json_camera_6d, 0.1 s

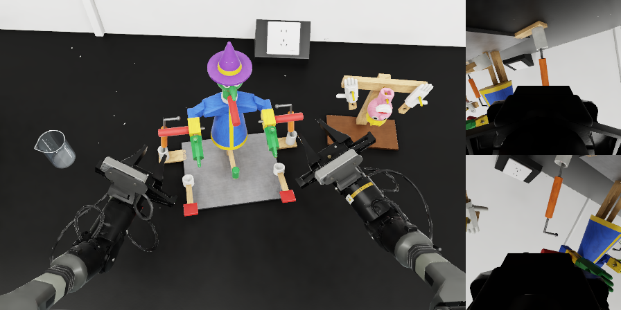R 156 -43 777, -47 -79 40, -83 55 10, 39. L -163 4 809, 32 -74 59, -90 -44 -6, 37. Camera 824, 1 -49 -87
{"right": {"position": [0.156, -0.043, 0.777], "rotation": [0.302, 0.286, 0.909, -0.830, 0.548, 0.103], "gripper": 0.039}, "left": {"position": [-0.163, 0.004, 0.809], "rotation": [-0.299, 0.507, 0.808, -0.897, -0.437, -0.058], "gripper": 0.037}}

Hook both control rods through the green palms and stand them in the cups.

{"right": {"position": [0.158, -0.043, 0.820], "rotation": [0.231, 0.415, 0.880, -0.861, 0.509, -0.013], "gripper": 0.038}, "left": {"position": [-0.162, -0.001, 0.823], "rotation": [-0.211, 0.559, 0.802, -0.924, -0.382, 0.024], "gripper": 0.038}}
